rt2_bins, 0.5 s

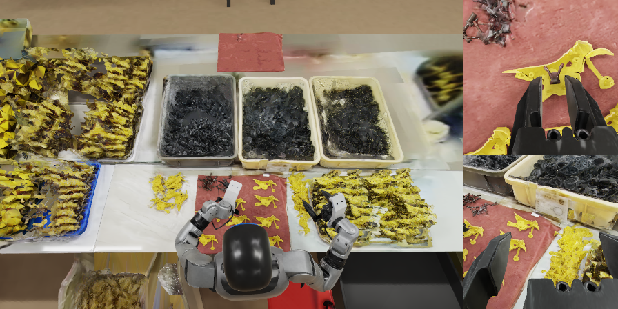R 242 -272 191, 87 40 -30, 39 -92 -8, 84. L 302 30 26, 47 -21 -86, -43 -90 -1, 21. Camera -102 47 1148, 50 -3 -87, -7 -100 -1

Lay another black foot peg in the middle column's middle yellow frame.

0 128 128 128 128 128 128 0 164 130 137 120 112 129 191
